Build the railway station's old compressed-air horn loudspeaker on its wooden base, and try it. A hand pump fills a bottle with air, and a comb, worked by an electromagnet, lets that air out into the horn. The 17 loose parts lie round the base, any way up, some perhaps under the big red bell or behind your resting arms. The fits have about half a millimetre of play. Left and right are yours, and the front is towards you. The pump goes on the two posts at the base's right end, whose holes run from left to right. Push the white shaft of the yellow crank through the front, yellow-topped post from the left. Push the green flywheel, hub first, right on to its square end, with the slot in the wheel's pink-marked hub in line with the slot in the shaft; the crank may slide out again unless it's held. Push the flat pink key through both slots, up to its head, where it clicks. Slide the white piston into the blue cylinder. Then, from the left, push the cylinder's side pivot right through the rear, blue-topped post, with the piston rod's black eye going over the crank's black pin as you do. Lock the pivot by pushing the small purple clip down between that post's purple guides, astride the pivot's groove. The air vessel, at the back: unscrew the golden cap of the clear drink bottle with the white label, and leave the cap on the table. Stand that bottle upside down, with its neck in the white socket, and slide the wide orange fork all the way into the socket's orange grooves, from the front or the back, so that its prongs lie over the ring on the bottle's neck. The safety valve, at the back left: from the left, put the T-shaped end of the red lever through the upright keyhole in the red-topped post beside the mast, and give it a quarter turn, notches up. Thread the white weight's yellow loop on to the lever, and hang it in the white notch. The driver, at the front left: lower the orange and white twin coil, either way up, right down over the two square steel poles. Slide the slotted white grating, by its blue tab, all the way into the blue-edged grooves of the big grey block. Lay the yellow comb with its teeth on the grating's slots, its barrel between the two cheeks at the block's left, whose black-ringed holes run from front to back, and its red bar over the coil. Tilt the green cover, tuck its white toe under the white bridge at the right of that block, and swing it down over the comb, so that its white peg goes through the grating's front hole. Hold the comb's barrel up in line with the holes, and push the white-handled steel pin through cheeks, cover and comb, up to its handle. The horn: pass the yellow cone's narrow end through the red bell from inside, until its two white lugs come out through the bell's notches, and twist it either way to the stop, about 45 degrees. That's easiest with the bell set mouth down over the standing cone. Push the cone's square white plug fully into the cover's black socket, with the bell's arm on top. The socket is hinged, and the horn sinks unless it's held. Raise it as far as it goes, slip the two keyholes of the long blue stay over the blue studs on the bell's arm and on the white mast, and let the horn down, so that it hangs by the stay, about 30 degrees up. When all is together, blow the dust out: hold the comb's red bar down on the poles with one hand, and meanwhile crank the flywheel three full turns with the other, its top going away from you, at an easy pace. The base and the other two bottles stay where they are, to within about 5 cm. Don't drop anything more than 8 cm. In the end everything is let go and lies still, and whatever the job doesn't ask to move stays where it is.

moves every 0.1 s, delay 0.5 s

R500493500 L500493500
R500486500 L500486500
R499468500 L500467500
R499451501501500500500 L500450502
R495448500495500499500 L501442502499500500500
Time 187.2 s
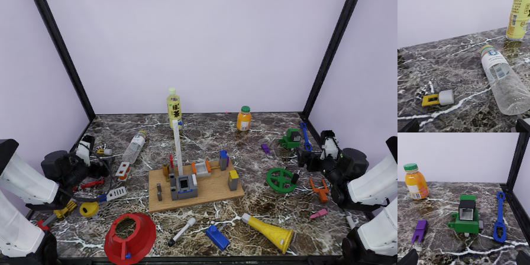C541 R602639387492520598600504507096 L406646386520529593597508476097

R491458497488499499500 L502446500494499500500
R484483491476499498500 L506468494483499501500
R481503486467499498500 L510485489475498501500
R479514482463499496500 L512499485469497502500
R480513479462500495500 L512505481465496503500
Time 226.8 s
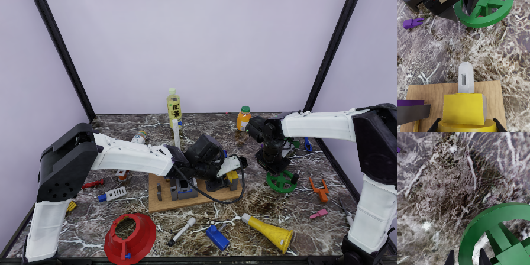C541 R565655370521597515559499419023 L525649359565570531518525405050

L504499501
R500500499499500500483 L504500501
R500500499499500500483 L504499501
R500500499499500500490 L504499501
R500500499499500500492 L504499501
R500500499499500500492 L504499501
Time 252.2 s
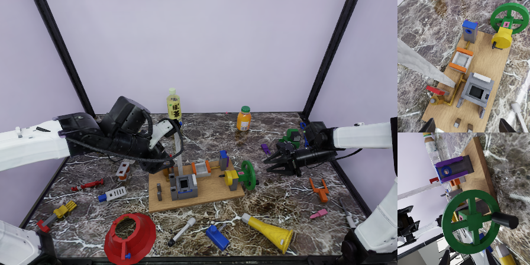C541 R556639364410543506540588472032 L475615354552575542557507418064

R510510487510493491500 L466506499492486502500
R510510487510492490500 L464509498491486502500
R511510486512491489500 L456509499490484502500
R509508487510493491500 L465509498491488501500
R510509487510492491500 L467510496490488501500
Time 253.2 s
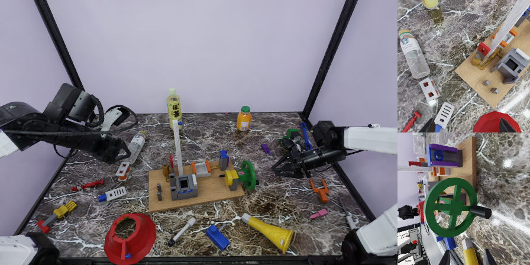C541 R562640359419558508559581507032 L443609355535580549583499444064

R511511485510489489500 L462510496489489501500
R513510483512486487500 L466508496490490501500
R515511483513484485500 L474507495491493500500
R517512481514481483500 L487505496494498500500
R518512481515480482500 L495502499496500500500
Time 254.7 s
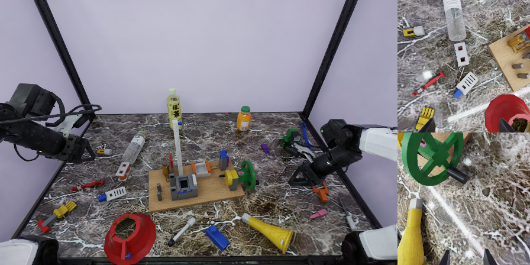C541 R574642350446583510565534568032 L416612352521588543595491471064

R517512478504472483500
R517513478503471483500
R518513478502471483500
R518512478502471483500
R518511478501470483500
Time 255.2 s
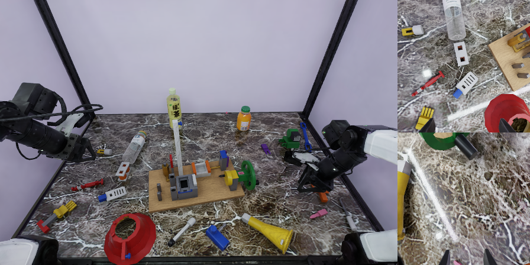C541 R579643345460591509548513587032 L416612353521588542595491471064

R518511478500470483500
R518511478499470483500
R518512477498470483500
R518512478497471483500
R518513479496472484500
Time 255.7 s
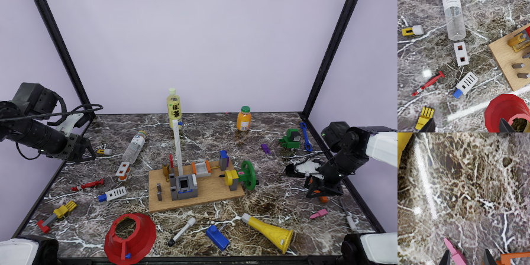C541 R584644341474596506520499598032 L416612353521588542595491471064

R516516482496478487500
R513518484496484490500
R510518487496488492500
R507517491497491494500
R505513495498493495500
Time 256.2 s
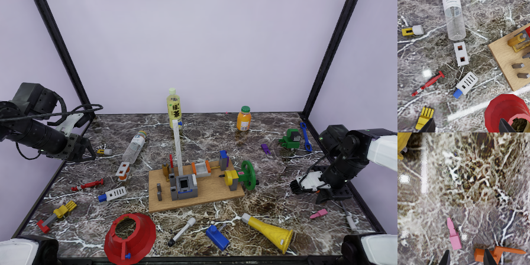C541 R589645337489599504488495599032 L416612353521588542595491471064

R505514496498495496500
R504515496498496496500
R504517495498497496500
R503515495498497497500
R503512495498497497500
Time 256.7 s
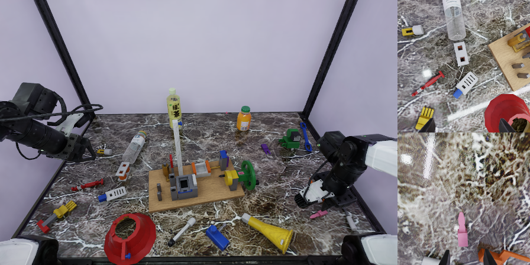C541 R592649333496600500473499596032 L416612353521588542595491471064

R503509496498497497500
R503508495497497497500
R503508494497498497500
R503508494497498497500
R503508495497498497500
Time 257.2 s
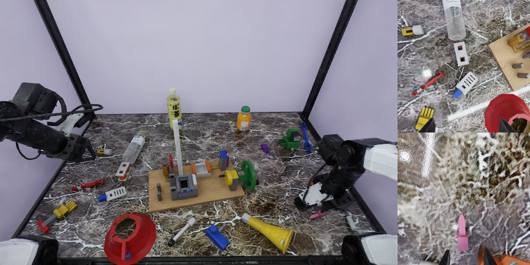C541 R592651333497600501471498596032 L416612353521588542595491471064

R502505497498498498500
R501502499
hold
hold
R501504500
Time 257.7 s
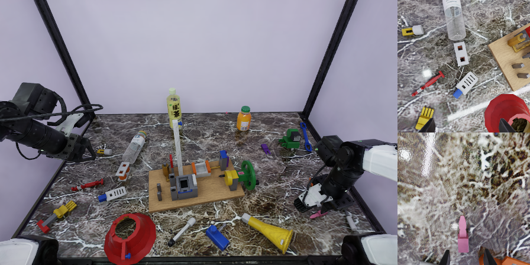C541 R592652333498600500470499595032 L416612353521588542595491471064

R503507500
R503514500
R503517501500499500500
R503518503
R503511504501500501500
R502509506
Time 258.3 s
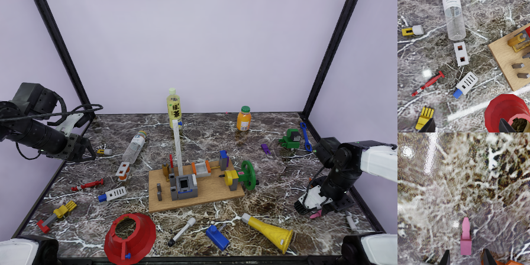C541 R593654332500600499468501595032 L416612353521588542595491471064

R502507505
R501509503
R501510502
R500508503
R500507503
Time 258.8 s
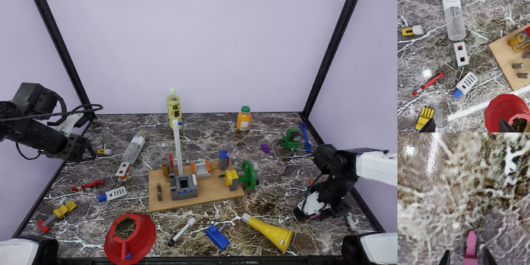C541 R593660331500600498466502594032 L416612353521588542595491471064

R500506503
R501504502
R501502501
hold
hold
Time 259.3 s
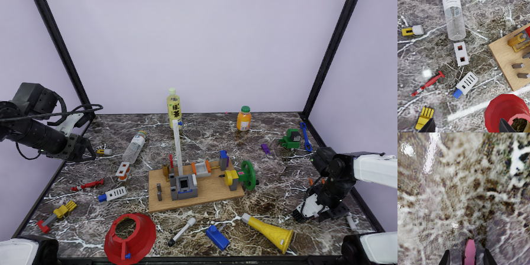C541 R593663332500600498465502594032 L416612353521588542595491471064

hold
hold
R501501502
R501501502
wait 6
R501501501500501500468
R501501500500501500468
R501501498499501500482
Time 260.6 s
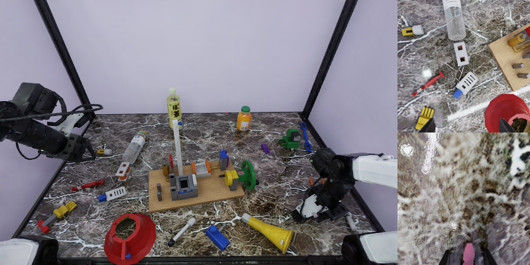C541 R593664332500600499465501594032 L416612353521588542595491471064

R502501495498501500491
R502501495498501500491
R502501495498501500491
R501501495
R502501495
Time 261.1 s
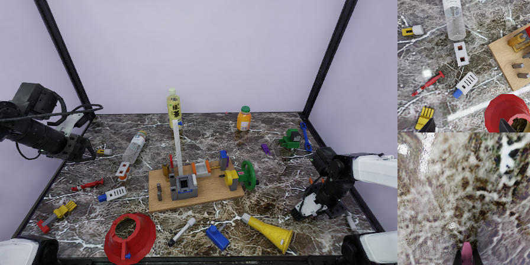C541 R593664334499600501465499594010 L416612353521588542595491471064

R502501495
R502501495
R501501495
R501501495
R502501495
R502501495
R502501495
R501501495
R501501495
R501501495
R501501495
R501501495
R500501495
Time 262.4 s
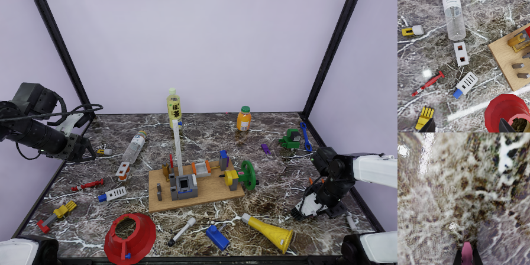C541 R593664334498600501466498594010 L416612353521588542595491471064

R500501496
R500501496
R500501496
R500501496
R500501496
R500501496
R500501496
R500501496
R500497496 L504500499502502502464
R500494496 L509500497503504504464
R499482496498501500491 L521500494506509508476
R497471500499502500491 L529501491508512511500
R488462510501507503491 L534503490510514514500
R480455523505511505491 L534504491511513516500
R470460526504518507491 L532504493512512518500
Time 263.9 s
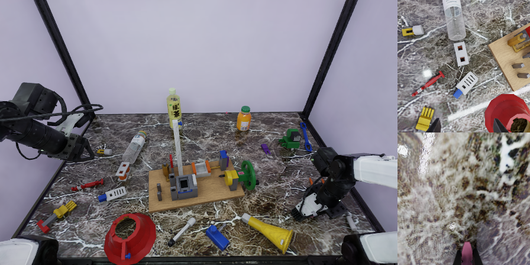C541 R593664333499600500466500594010 L417612353521588542595492469030

R462466522502523509491 L532504495513511518500
R457471520499527511491 L532505496514511519500
R454471520499529512491 L532503497515511519500
R452470522499530513492 L533502498516512519500
R450470522500530513492 L534499499516512518500
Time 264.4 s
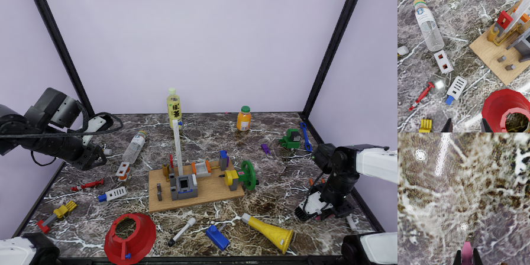C541 R593656328501599490472510595010 L432611347521586547585507447028

R449470521499531514492 L536495499517512517500
R448470521499531514492 L537490499518513515500
R448469521499531515492 L538490499518515516500
R447468522499531515492 L538493498518516517500
R446468522499531516492 L539493497518517518500
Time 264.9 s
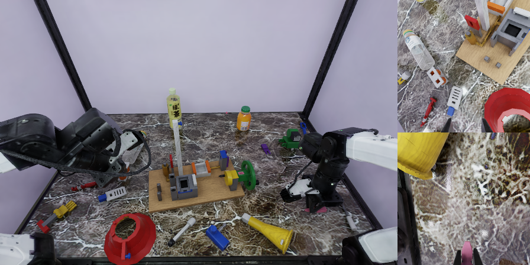C541 R582648330494598482498518598010 L448614341515583554565533431028

R445467522499530516492 L540493496518517518500
R444467521499530517492 L540492496518518518500
R444466522499530517492 L540492496518518518500
R443465523499530518492 L540492496518519518500
R441464525500530518492 L541492495519519519500
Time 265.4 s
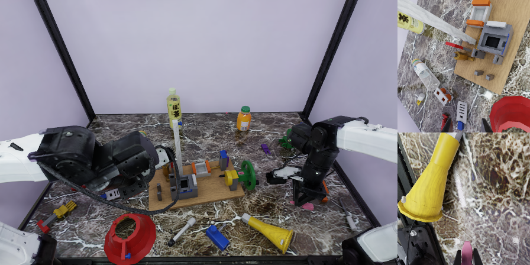C541 R570642331482596478530527592010 L464613337514576563541554426028

R440462526500530519492 L542492495519519519500
R439461527501530519492 L542493494519519519500
R439460527501530520492 L542493494518519519500
R438459527501530520492 L542493494518520519500
R437457527501529521492 L543492493518520520500
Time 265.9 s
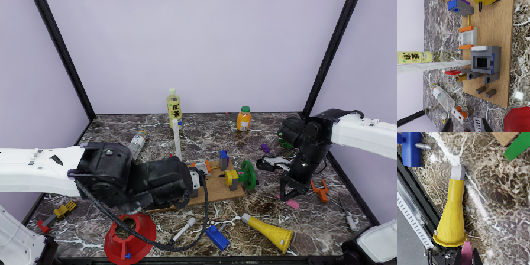C541 R558635331470593477557536574010 L481613332517568571511570430028

R437454527501529522492 L544493492518520520500
R447458526504522520492 L530494496515514515500
R449458525504520520492 L529495496515514515500
R452458524505518520492 L526495497514513514500
R453458524506516519492 L527494496513512513500
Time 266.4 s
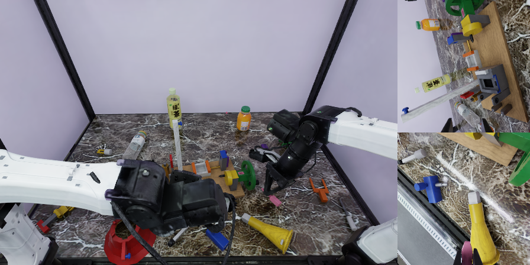C541 R546630332459590482576544547010 L498613328523560576480580443028

R457459523507512518492 L526496495512511512500
R462461523509509517492 L521497496511509511500
R466463523510506516492 L518496497511508510500
R469466522511505516492 L515496498510507508500
R470466521511503515492 L513497499509506507500
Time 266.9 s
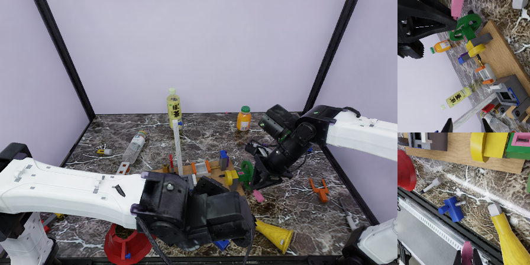C541 R536626334451587489584550522010 L511612325529554579457581460028

R471466521512502515492 L510497500508504506500
R472467520512501515492 L510497500507503506500
R473467520512500515492 L510497499507503505500
R473467520513499514492 L510498499507503505500
R474467519513499514492 L507499499506503505500
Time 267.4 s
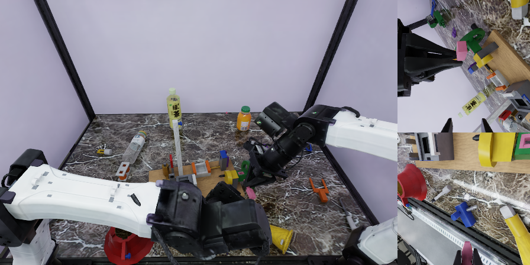C541 R532624335448585492584553511010 L518612322534551579445579472028

R474467519513499514492 L505499500506502504500
R475470518512499514492 L503499501505500503500
R481477515510499511492 L502499501504500502500
R486484511507499508492 L502499501504499502500
R490489507505499506492 L501499501504499502500
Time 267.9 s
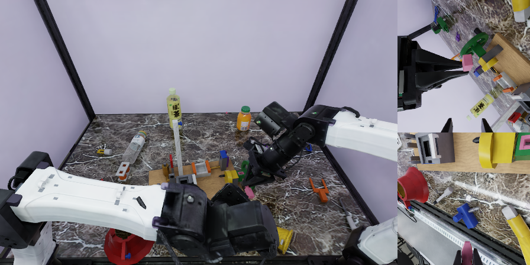C541 R531624335447585493584553509010 L522612322536550579440577478028

R493492505503499505492 L501500501504499502500
R496496502502499503492 L499500501503500502500
R499498500
hold
R501500498
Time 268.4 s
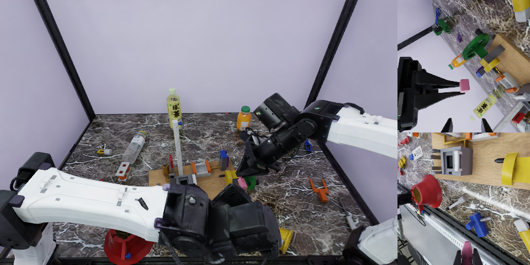C541 R526617339440580500579559514010 L523611322537549579439577481028

R502501498
R502501498
R502501498
R502501498
R502502499
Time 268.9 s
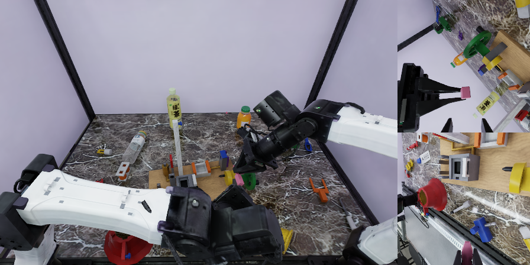C541 R524616340437578501577562516010 L523611322535547581437576483028

R502502499
R501503499
R501503498
R501503499 L500501504499499500500
R501503499 L501501508
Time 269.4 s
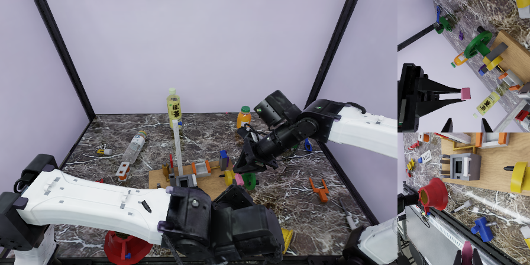C541 R524615340437578501577562516010 L523611322536547581437576483028

R501503499 L504504513500499500500
R501503499 L507507518
R501502499 L509510522
L509513521
L510515516
L510516510
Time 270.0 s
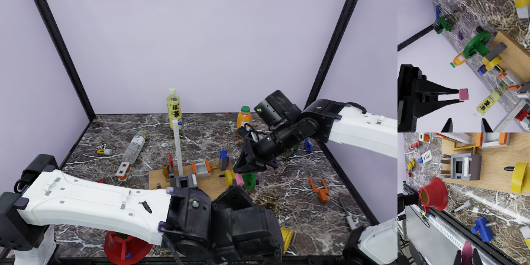C541 R524615340437577501577562517010 L523612322535547581437576484028

L509517508498501502500
L508517508498501502500
L508517509498501502500
L508516509498501502500
L507515508498501502500
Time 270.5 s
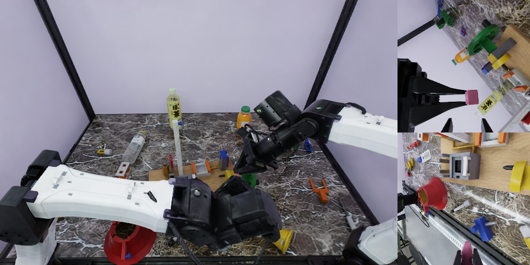C541 R524616340437578501577562516010 L524611328535545582439577484028

L507515507498501502500
L506514505498501502500
L505513504498501502500
L505513503497501502500
L504512503497501502500
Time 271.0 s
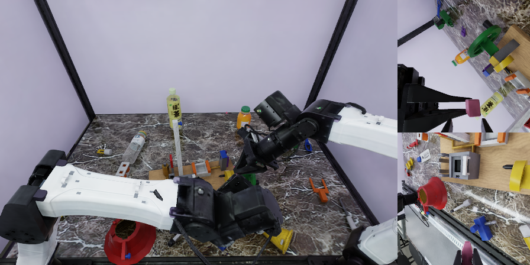C541 R525616340437578501577562516010 L526613331534544583439577484028

L504512503497501502500
L504511503498501502500
L504510502
L503505501
L502500500
L501496500
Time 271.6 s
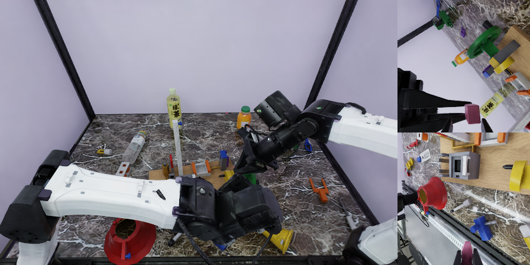C541 R525616340437578501577562516010 L527614332534545583438577484028

L501495500
L501495500
L501495500
L500495500
L500496500
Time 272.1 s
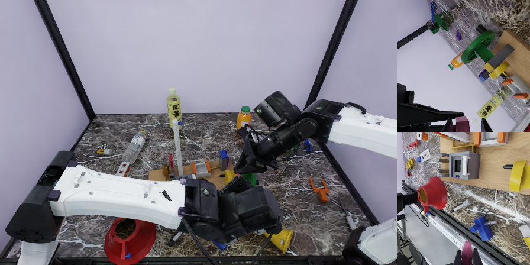C541 R525616340437578501577562516010 L527618332534547581436575483028

L500497500
L500497500
L500497500
L500496498500500499500
L500495495500501498500
L501494492
L501494491
L500494492
L499495494
L498497494
